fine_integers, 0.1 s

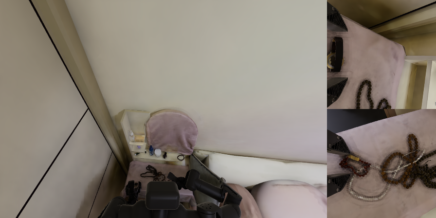R 294 -98 14, 14 34 -93, 93 -37 0, 37. L 267 244 22, 70 20 -68, 28 -96 0, 85. Camera -56 3 1339, 69 3 -72, 8 -100 4
29358,-9783,1399,-23957,-16261,-4662,3728,26699,24382,2181,-27572,-3884,-11946,8496

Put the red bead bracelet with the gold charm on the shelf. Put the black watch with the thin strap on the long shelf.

29337,-9718,979,-23920,-16246,-4628,3840,26699,24382,2181,-27574,-3880,-11946,8466
